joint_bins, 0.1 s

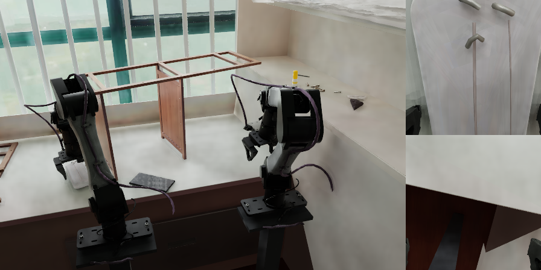R joints -15 55 38 -60 -6 -26, 170 -266 114, 22 5 -97, 21 -98 0, 89. L joints 17 124 83 -47 -1 1, 379 360 12, 3 2 -100, 28 -96 -1, 89. Camera -728 187 728, 85 -23 -48, -26 -96 0

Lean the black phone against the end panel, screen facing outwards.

128 128 128 128 128 128 255 129 121 128 122 128 128 255
